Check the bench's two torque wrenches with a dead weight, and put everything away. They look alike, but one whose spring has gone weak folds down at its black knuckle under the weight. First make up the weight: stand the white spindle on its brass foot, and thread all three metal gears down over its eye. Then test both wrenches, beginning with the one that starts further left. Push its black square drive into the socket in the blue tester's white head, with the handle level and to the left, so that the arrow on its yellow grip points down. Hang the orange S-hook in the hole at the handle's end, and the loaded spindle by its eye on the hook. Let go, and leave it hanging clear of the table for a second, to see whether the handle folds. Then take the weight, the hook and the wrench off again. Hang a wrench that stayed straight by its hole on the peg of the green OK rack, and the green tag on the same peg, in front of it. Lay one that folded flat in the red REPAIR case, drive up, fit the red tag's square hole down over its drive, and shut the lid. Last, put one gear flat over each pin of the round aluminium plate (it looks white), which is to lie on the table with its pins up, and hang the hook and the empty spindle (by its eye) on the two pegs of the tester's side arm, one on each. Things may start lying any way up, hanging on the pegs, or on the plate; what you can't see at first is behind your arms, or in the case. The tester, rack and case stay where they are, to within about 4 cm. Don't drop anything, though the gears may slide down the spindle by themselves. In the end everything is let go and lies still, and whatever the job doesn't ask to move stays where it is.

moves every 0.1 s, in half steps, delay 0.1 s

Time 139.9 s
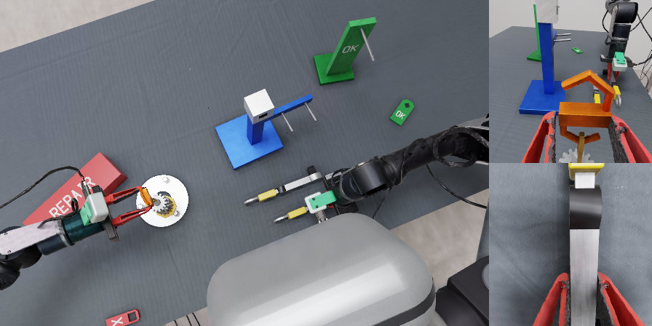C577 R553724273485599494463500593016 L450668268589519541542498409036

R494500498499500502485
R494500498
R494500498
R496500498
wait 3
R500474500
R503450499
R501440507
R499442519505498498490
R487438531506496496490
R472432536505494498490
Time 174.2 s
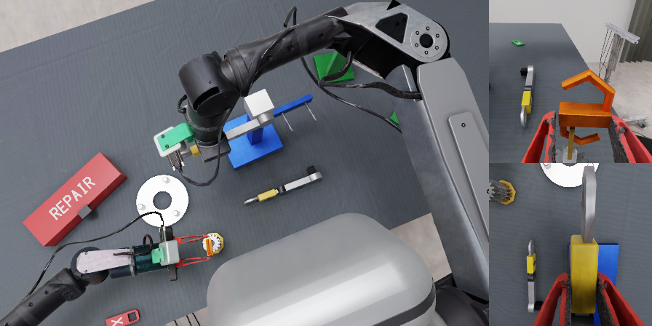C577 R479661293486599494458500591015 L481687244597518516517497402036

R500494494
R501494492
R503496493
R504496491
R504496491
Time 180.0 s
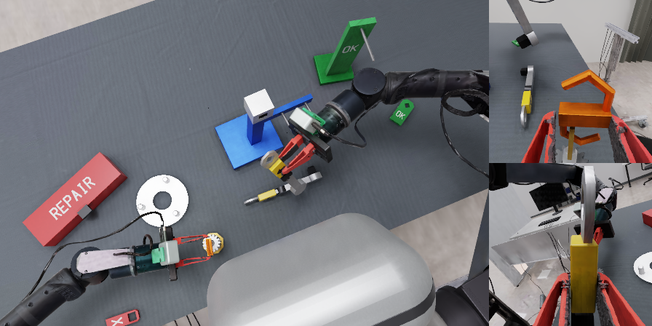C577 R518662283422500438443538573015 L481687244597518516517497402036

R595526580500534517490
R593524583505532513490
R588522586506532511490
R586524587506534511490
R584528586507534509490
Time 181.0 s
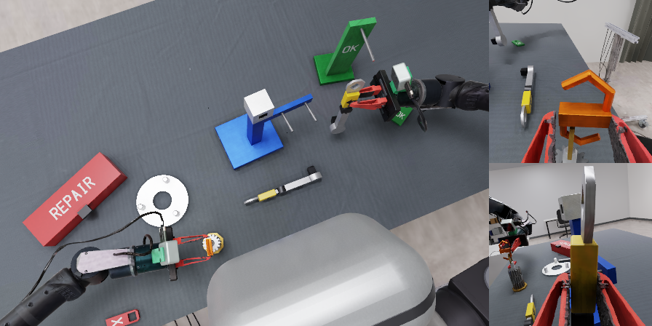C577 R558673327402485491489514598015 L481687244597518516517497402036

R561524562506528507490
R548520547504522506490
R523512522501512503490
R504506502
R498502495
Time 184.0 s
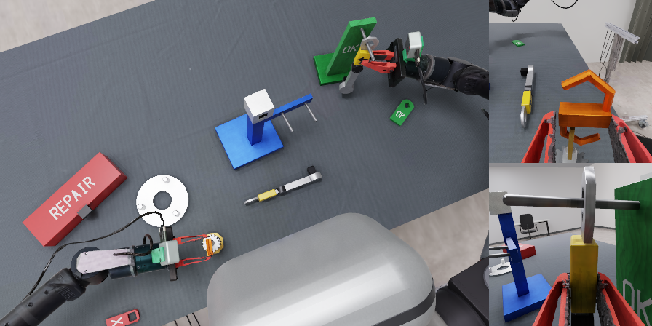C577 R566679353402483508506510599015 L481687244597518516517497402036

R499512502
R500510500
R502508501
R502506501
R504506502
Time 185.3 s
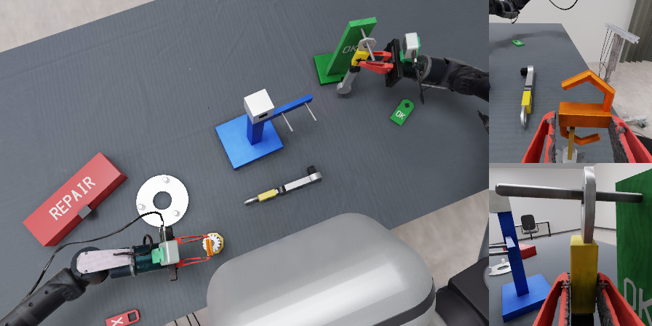C577 R565680353402483507505510599020 L481687244597518516517497402036

R500500500500500500520
hold
hold
hold
hold
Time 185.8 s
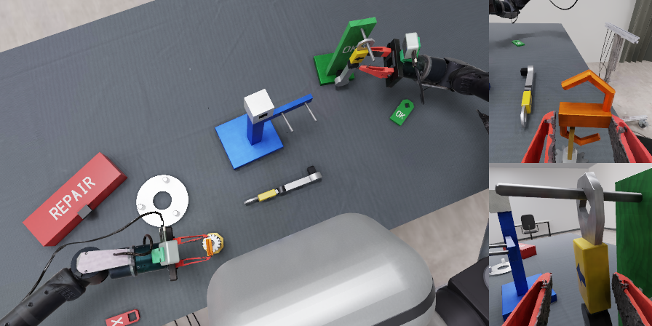C577 R565680353402483507505510599040 L481687244597518516517497402036

hold
hold
hold
hold
hold
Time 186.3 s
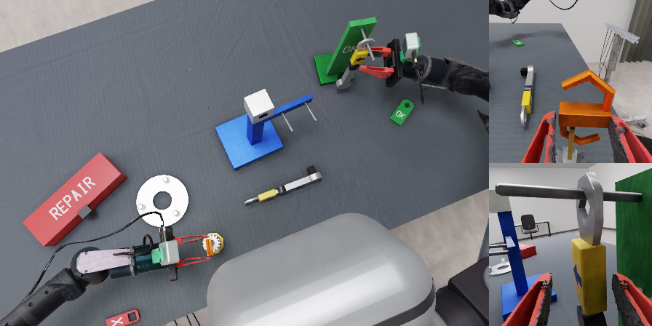C577 R565680353402483507505510599040 L481687244597518516517497402036

hold
hold
hold
hold
hold
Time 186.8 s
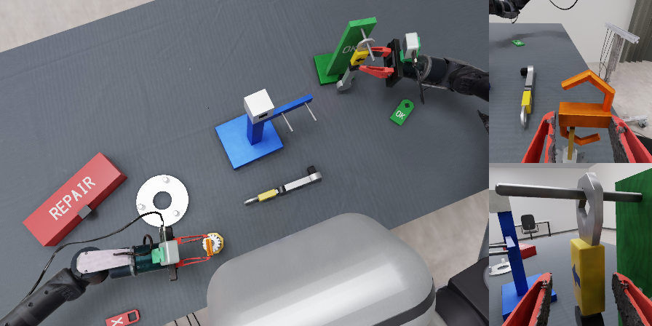C577 R565680353402483507505510599040 L481687244597518516517497402036

hold
hold
hold
hold
hold
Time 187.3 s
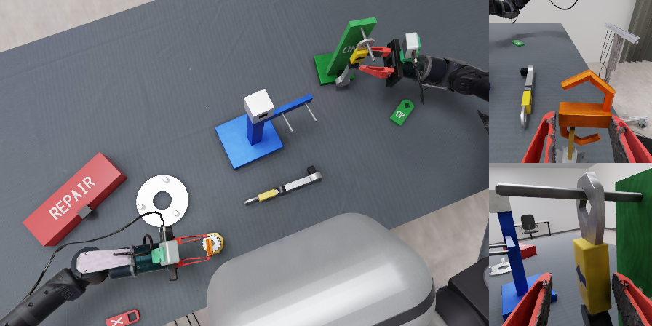C577 R565680353402483507505510599040 L481687244597518516517497402036

hold
hold
hold
hold
hold
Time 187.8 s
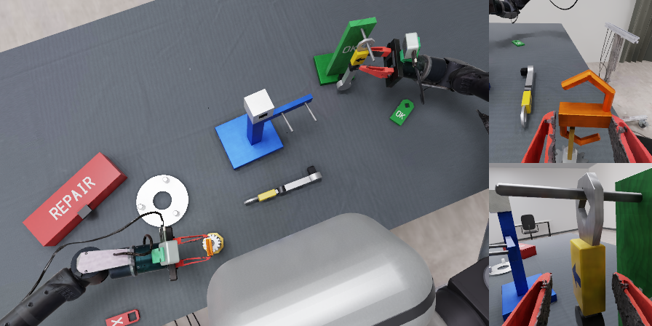C577 R565680353402483507505510599040 L481687244597518516517497402036

hold
hold
hold
hold
hold
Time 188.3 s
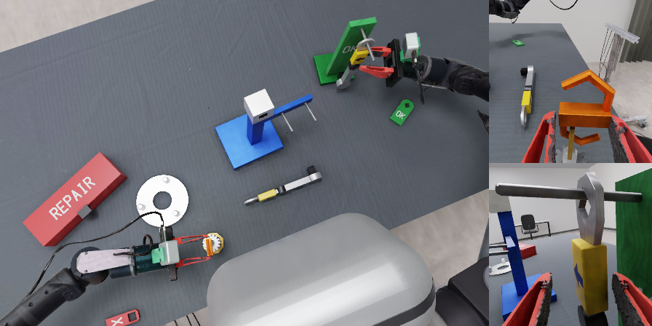C577 R565680353402483507505510599040 L481687244597518516517497402036

hold
hold
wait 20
R524504499
R549510496
R566514497
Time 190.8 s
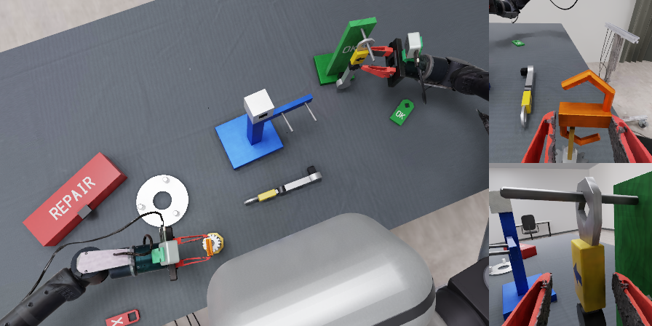C577 R568680353402482507505510599040 L481687244597518516517497402036

R567518495
R559518494490498494513
R550522494480496490513
R539518494467494485508
R530518495456494480500
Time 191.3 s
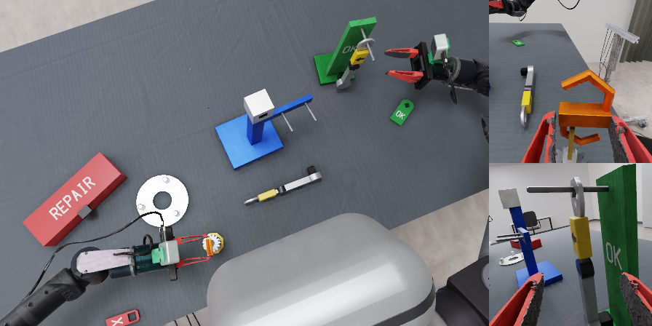C577 R584684352401490507504524597052 L481687244597518516517497402036

R528514496452496476500
R529510499450498473500
R531510498453500472500
R529510499453502472500
R527510498453506472500
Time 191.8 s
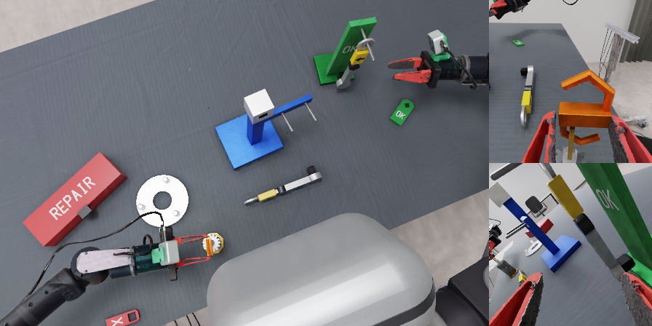C577 R589690349401516502512566575053 L481687244597518516517497402036

R525510497454506470500
R528510496455508469500
R527510498456512469500
R526508495459514468500
R528510494460514466500
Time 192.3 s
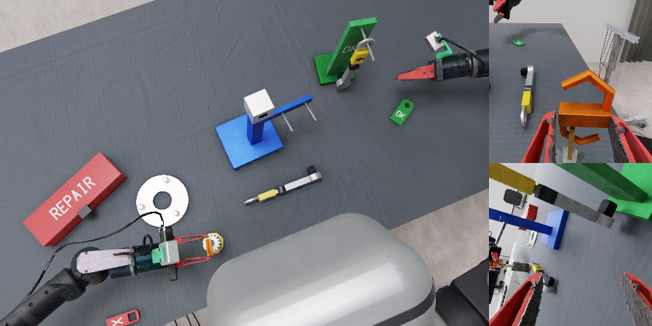C577 R593695347408540497535584541053 L481687244597518516517497402036

R528510496462516465500
R528512496463518463500
R525512493466520462500
R524512495468520461500
R525512493471522460500
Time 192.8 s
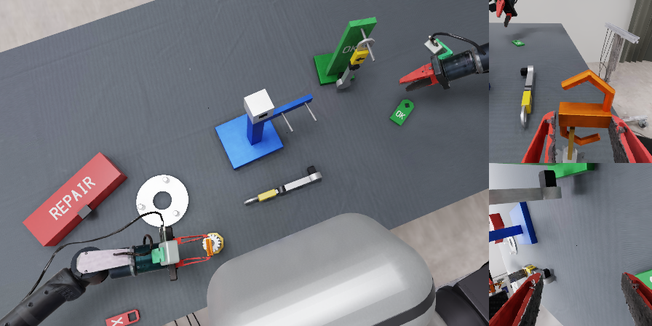C577 R600701344426566490566575501053 L481687244597518516517497402036

R523512492474524459500
R522512489475524460500
R523512490476526458500
R520514489479526457500
R516516487481526458500
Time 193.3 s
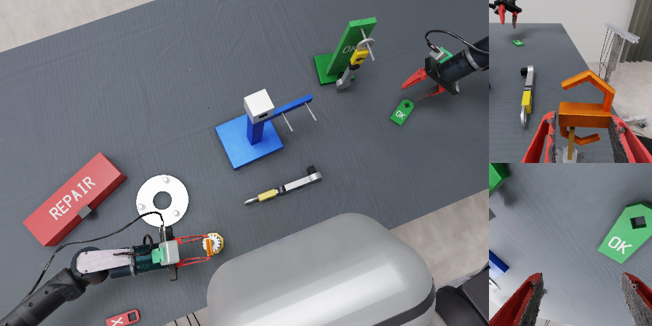C577 R606706341453587485585540465053 L481687244597518516517497402036

R514514486484526459500
R514514486486526460500
R510510487489522468500
R504510491493518474500
R498504495496508488500
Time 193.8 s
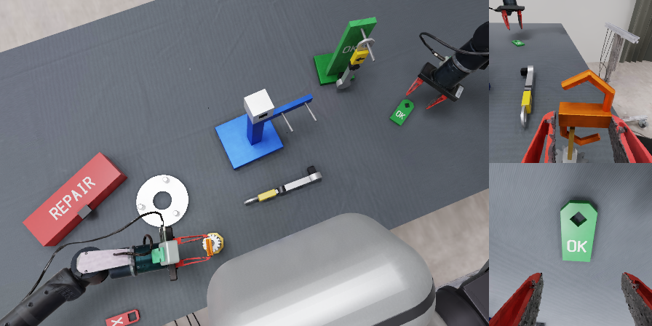C577 R613711338483597481578502438053 L481687244597518516517497402036

R496500498
hold
hold
R496498498
R496498498
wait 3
R496514500
R492528499
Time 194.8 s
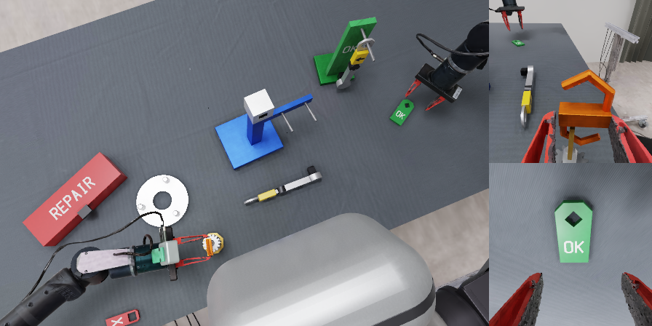C577 R612711338484597480579501438053 L481687244597518516517497402036

R487544495
R486552492497498501500
R489554489
R490554487
R493546486
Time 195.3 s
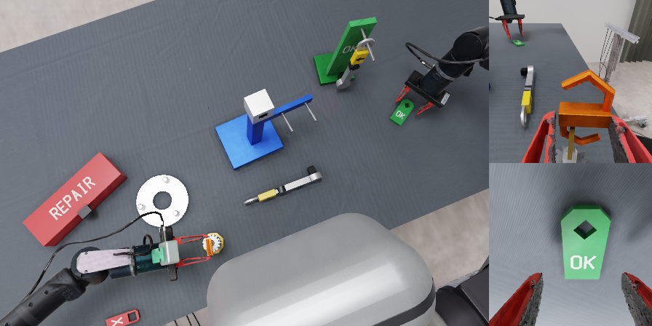C577 R608721337482596479579501439053 L481687244597518516517497402036

R496540488
R500524494501500498460
R503512497501500498460
R503506499500500500461
R502504501500500500466
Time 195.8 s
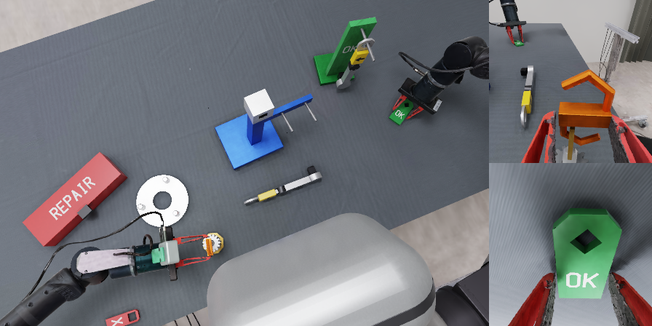C577 R608725335483596479579501439035 L481687244597518516517497402036

R503504499500500500466
R503504499501500498466
R503504499
R503504499
R503504499
R504504502
R504504502
R503504499
R503504499
R503504499
R503478499
R503450497
R500436500502500501490
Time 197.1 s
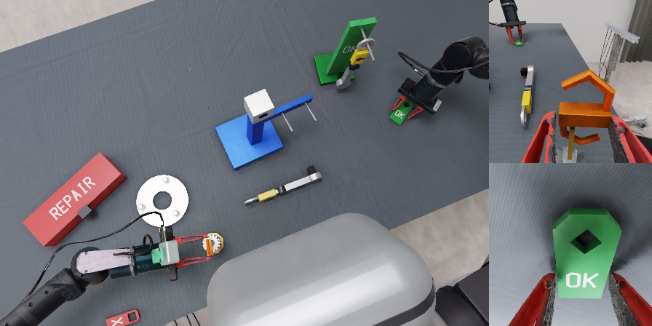C577 R607724335484596478580500440035 L481687244597518516517497402036

R501434509506500500490
R487442512522490498490
R472444515536480495490
R462444513545474495490
R461446512550472494490
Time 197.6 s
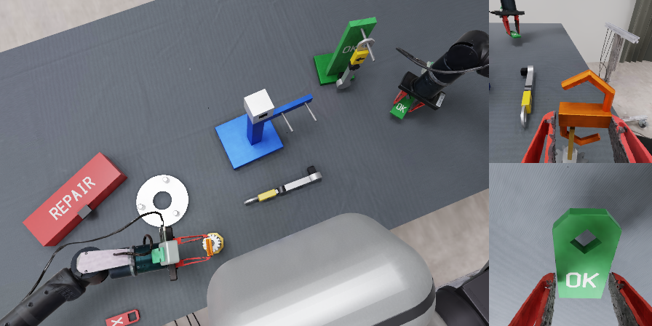C577 R602711337490599498587508452035 L481687244597518516517497402036

R458450507550472494490
R460454503550472494490
R461454501550470494490
R461456499550470494490
R462458498550472494490
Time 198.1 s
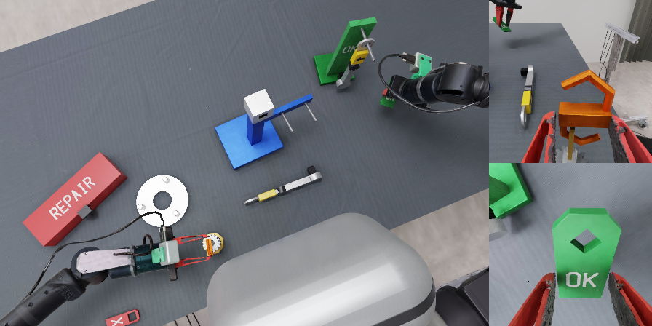C577 R590700340490591541597518484035 L481687244597518516517497402036

R461458495550474494490
R460460492551476493490
R459462490551476493490
R457464489550476494490
R458464487550478494490
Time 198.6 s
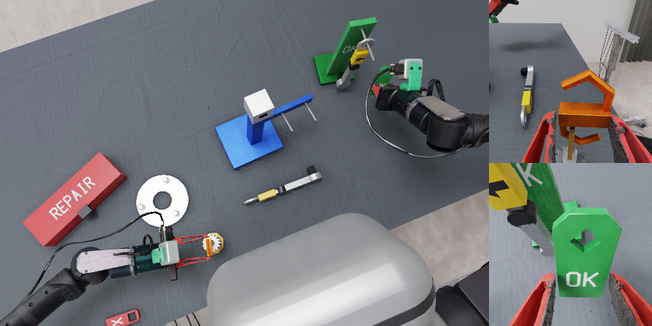C577 R580689341481565574598514512035 L481687244597518516517497402036

R462464487547482495490
R459466485546484497490
R468474489539488499490
R474486489530492499490
R489496495515498500490
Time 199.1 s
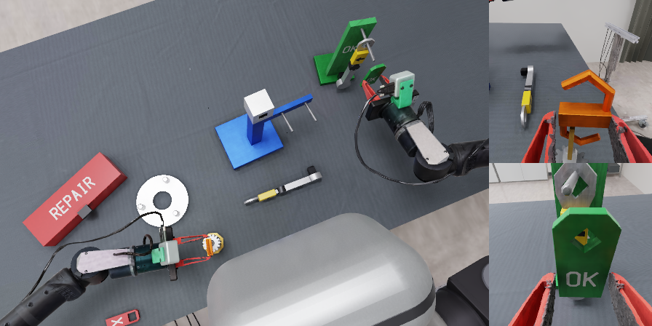C577 R570678339470527591595500532035 L481687244597518516517497402036

R497504497
R504500502
R505498504
R505496504
R505496504
R503498503
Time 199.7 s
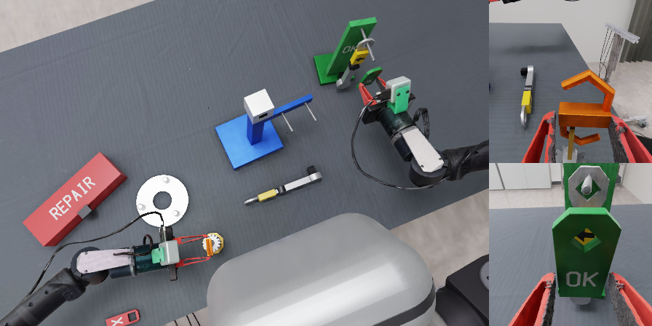C577 R569679338469526592595500532035 L481687244597518516517497402036

hold
hold
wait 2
R499488502498500499490
R499480502
R496472505501498498490
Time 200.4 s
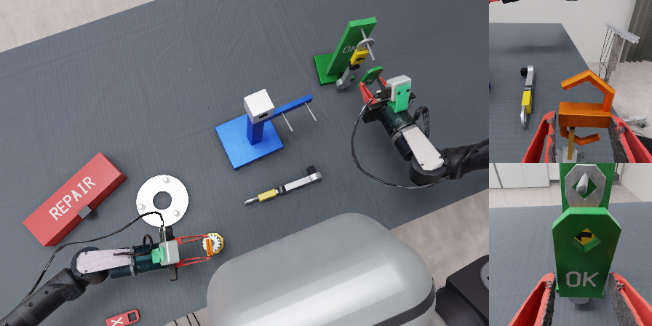C577 R569678339470527591595500531035 L481687244597518516517497402036

R496474505
R498474506501498498490
R497476503499496497490
R497482503
R499488502
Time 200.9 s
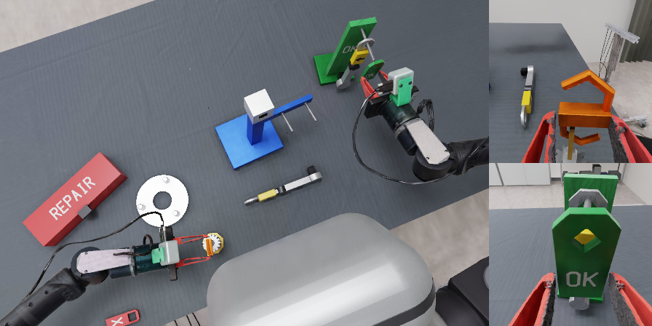C577 R569673340470529591595499532035 L481687244597518516517497402036

R498496499
hold
R497498497
R497498497
hold
hold
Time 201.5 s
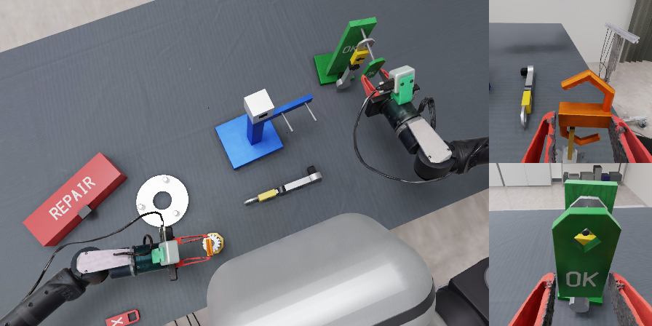C577 R569672340469528591595499533035 L481687244597518516517497402036

hold
R498504506
R495506511
R494506515
R495504517
R492502519
R494502519
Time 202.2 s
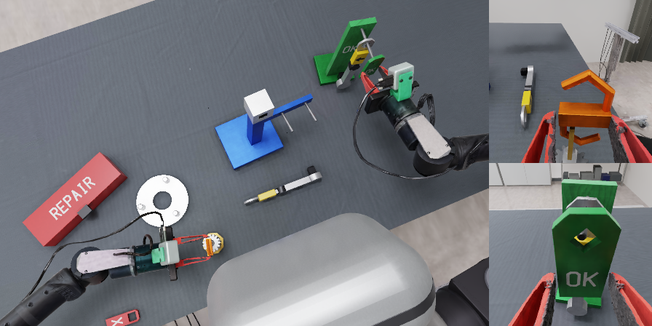C577 R569673343469529591595498532035 L481687244597518516517497402036

R493502517
R494502515
R494502510
R496500505
hold
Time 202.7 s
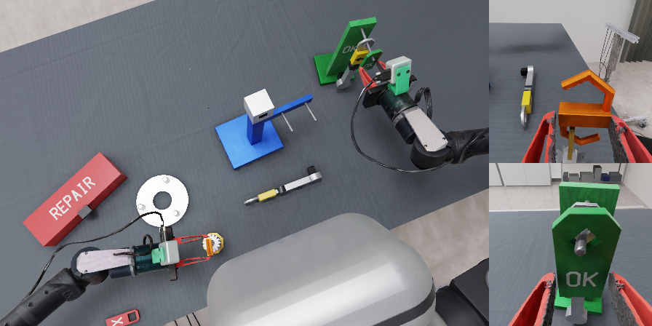C577 R568673346469528591595498533035 L481687244597518516517497402036

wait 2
R499504508500504500490
R498506516
R496504516500504500490
R497502512
R498506506
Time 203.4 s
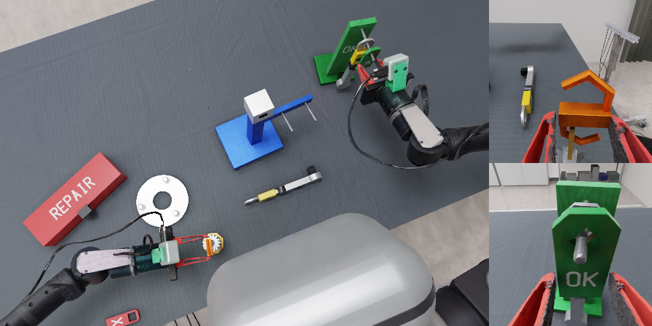C577 R567674348471529591595499531035 L481687244597518516517497402036

R499510502
R500508500
R502506501
R502502501500502500519
R502502501500502500519
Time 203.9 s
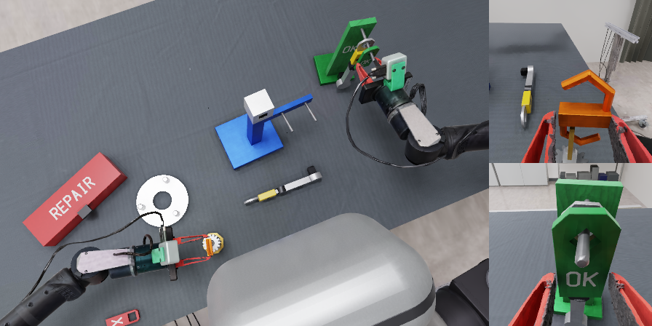C577 R567675349471529591595498530036 L481687244597518516517497402036

R501502498500502500516
hold
hold
hold
hold
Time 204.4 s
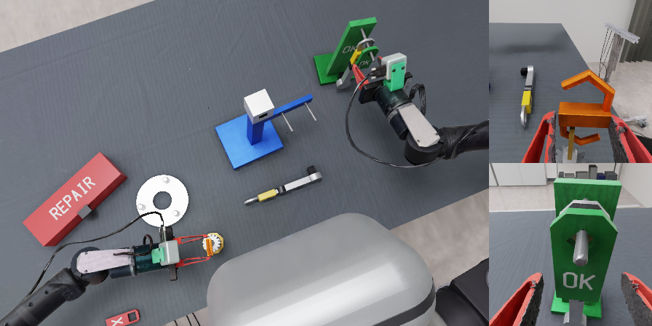C577 R567675349472529592595498530052 L481687244597518516517497402036

hold
hold
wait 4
R507492477 L495496511498506499490
R514484454 L492494520498512499490
R519484443 L493494527500510500490
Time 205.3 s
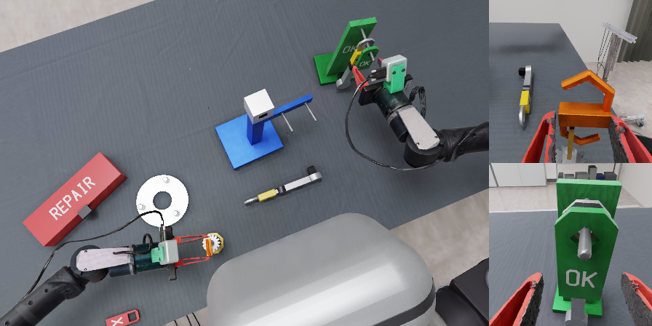C577 R567674344471528591595499530052 L480687245598518512513497401036

R529486445499500497500 L496494526
R525492439491492485500 L496496526
R522498431482488475500 L494498530
R522500425474482468500 L495498533
R519496421471476465500 L495496533
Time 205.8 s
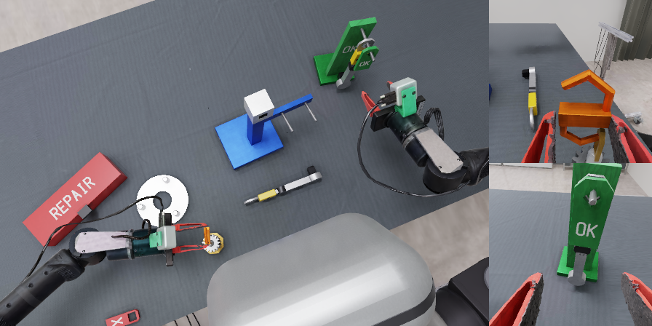C577 R571674329469541586592491538052 L479687250598518510511497401036

R522492420473474465500 L502496538501494498490
R522492420474472468500 L510496545501488498490
R521496416473470472500 L532496560502476496490
R522494414472468473500 L551492571501466492490
R522494410470466477500 L572490573496458488490
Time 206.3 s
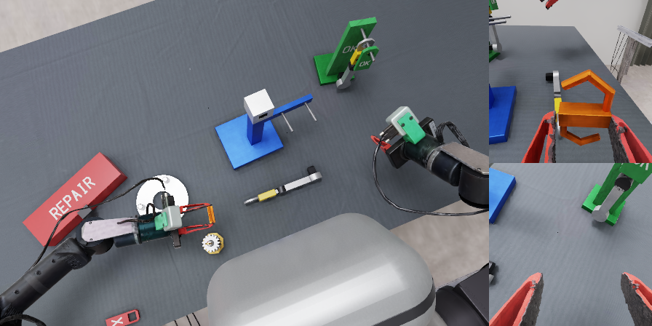C577 R575677304467576556569479569052 L484686265595516527528497404036

R520494409468466483500 L582492574494454489490
R521494416469470487500 L586492570492454493490
R520494420469472492500 L586492563489456495490
R516494435474478496500 L586492559487458501490
R513496451479484498500 L588492555485462505490
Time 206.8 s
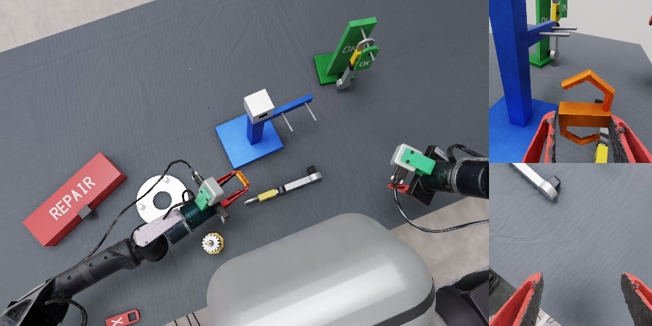C577 R580678282466591523544494590052 L500687283577516562564490423036

R507496477489492500500 L589490551488464508490
R503496497 L592490550489464511490
R501496503 L593494549490464513490
L593494549491464516490
L580492541492470514490
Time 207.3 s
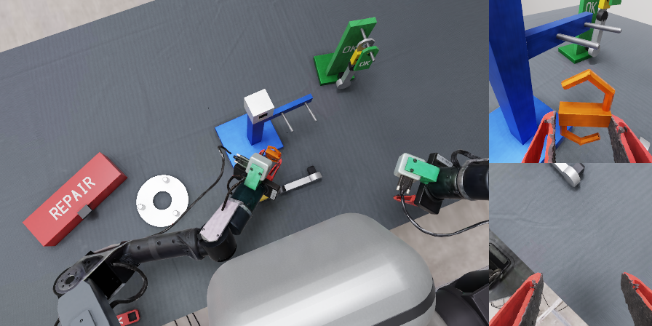C577 R581678277465593514539501592052 L517688297546533583588492454036

L569486532495476511490
L541488517500488506490
L519492508
L498500504
L494502504
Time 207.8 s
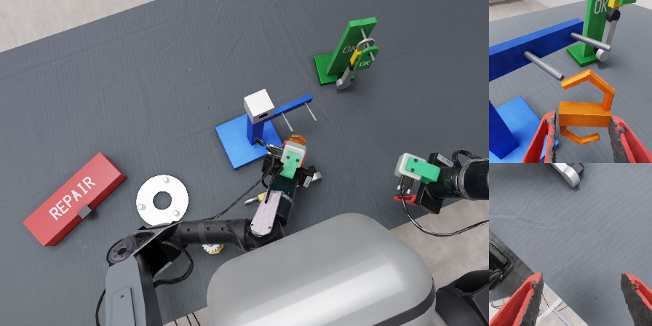C577 R581678277465593514539500592052 L528686302532538587594497467036

L491502505
L491502505
L495502502
L497500501
L497500501
hold
L489500511
L483500521
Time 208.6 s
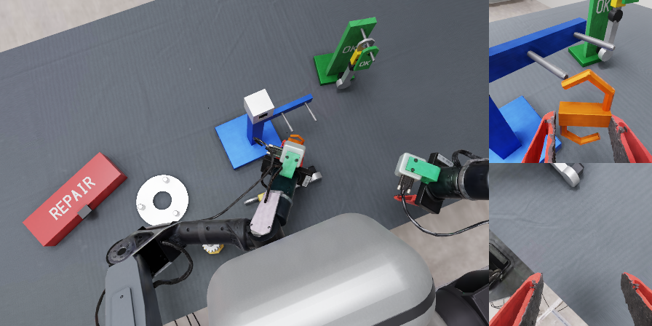C577 R581677277465593514539500592052 L527687303531538587594498467036

L481500525
L485500522
L488502523
L488502530
L485502531
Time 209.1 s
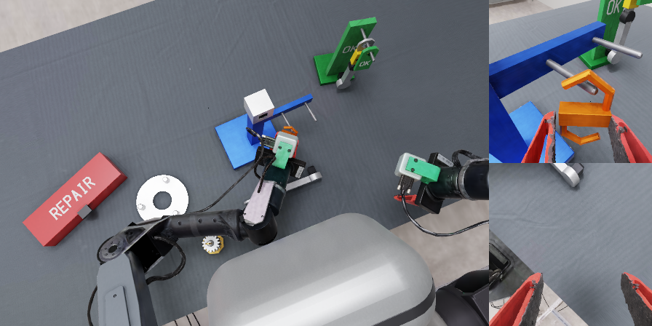C577 R581677277465593514539500592052 L524687309531538587594498467036

L484504528
L490504520
L493504512
L495508507
L497510503
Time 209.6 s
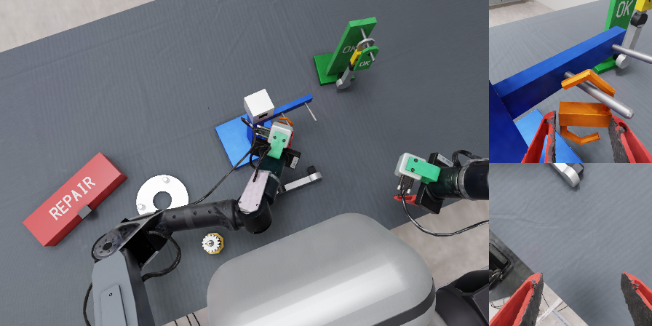C577 R581677277465593514539500592052 L522688313531538587594498467036

L497510501
L497506501
L496506500
L498504499
L498504499
L498504499
L498504499
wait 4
L498502499499500502523
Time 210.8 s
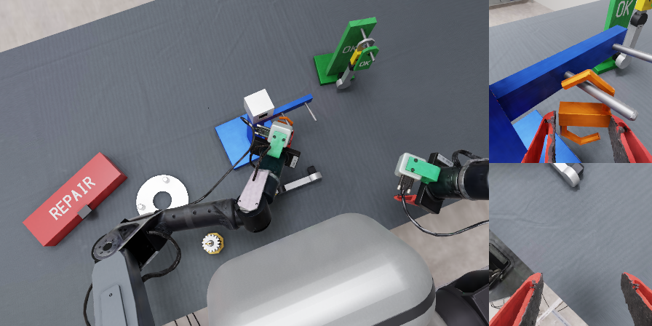C577 R581677277465593514539500592052 L522689313532537587594498467036

L498502499499500502523
L498502499500500500519
L504496500
hold
hold
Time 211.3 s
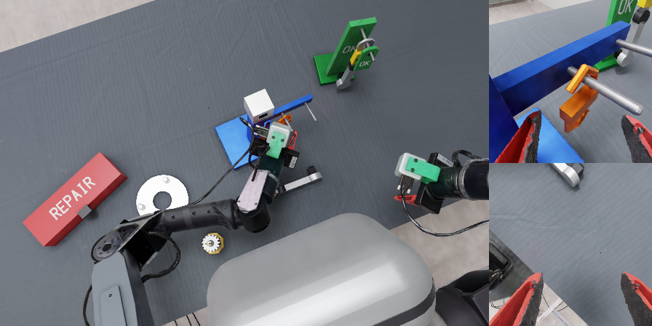C577 R581677277465593514539500592052 L521689313531538587594498467057

hold
hold
hold
hold
hold
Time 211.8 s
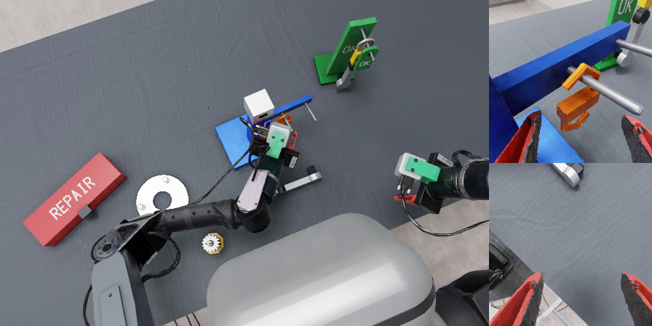C577 R581677277465593514539500592052 L521689313531538587594498467057

hold
hold
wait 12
L492490477
L484480455
L481480447499500502460
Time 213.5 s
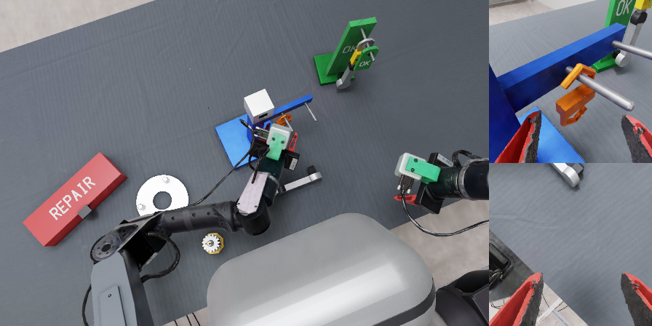C577 R581677277465593514539500592052 L521687311532538587594498467057

L477486452497500501460
L468494457497496497464
L455502462497492497483
L429516462495488496495
L408522460495484496500
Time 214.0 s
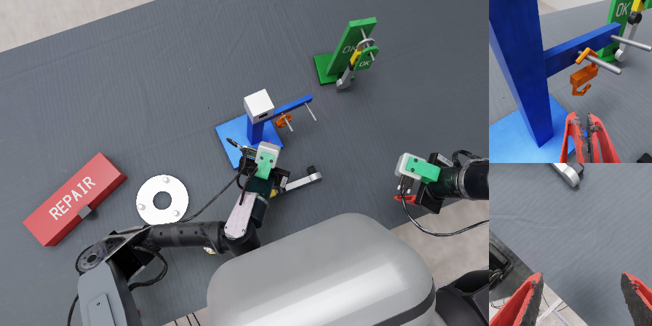C577 R581677277465593514539500592052 L512684299529538588595496470004

L389530459495478496500
L386534458495476496500
L384534457494476498500
L383534459494476500500
L383534459494476500500
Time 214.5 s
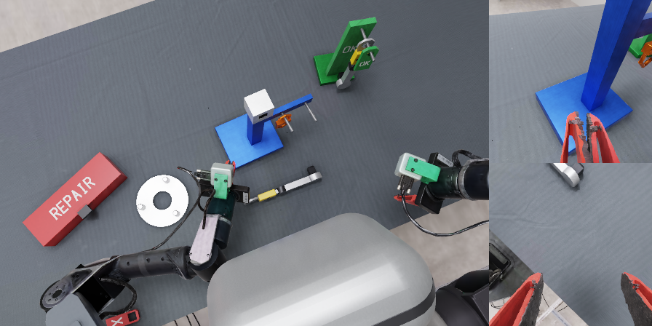C577 R581677277465593514539500592052 L486690290514539591599491489004

L386534458496474500500
L387536454497474501500
L390538451497474501500
L386540451497472503500
L388540452498472504500
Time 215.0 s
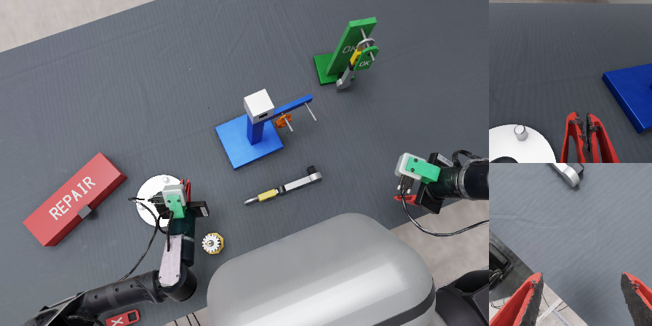C577 R581677277465593514539500592052 L461697281495540591599491509004

L389540450498474506500
L387542449497474507500
L387538449499474508500
L389536448499476508500
L392536447499476508500
